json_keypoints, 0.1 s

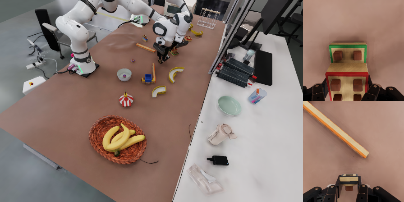R 531 -160 55, -15 -10 -98, -92 38 10, 31. L 558 110 28, -21 15 -97, -56 -83 0, 64. Camera 851 -1151 851, -20 55 -81, 90 43 7
{"right": {"points": [549.0, -148.3, 173.1, 554.4, -169.7, 52.4, 507.4, -150.6, 57.7]}, "left": {"points": [583.4, 92.4, 143.9, 534.1, 75.4, 27.9, 581.7, 145.1, 28.2]}}

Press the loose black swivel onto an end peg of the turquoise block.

{"right": {"points": [539.0, -144.2, 178.0, 533.2, -156.0, 58.3, 513.6, -151.7, 60.5]}, "left": {"points": [583.5, 92.2, 144.1, 545.5, 91.7, 28.1, 570.3, 128.2, 28.2]}}
